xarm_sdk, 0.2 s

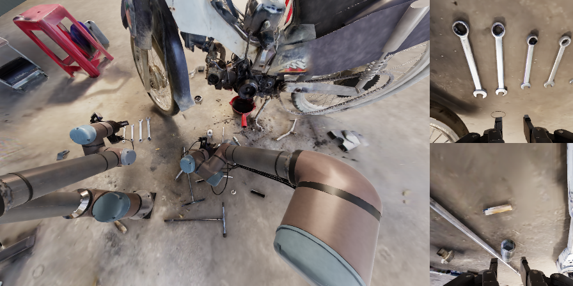R 380 51 45, 61 -36 -70, 51 86 0, 31. L 465 661 155, 66 24 -71, -34 94 0, 29. Camera 72 -2 782, 41 8 -91, 8 -100 -6
right.set_servo_cartesian([380.2, 50.9, 44.6, -179.8, 45.2, 149.8])
right.set_gripper_position(297)
left.set_servo_cartesian([464.7, 661.4, 155.4, -179.8, 44.9, -160.0])
left.set_gripper_position(282)

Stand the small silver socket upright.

right.set_servo_cartesian([380.2, 50.7, 40.3, -179.6, 45.2, 149.9])
right.set_gripper_position(296)
left.set_servo_cartesian([464.8, 661.4, 155.5, -179.8, 45.0, -159.9])
left.set_gripper_position(286)
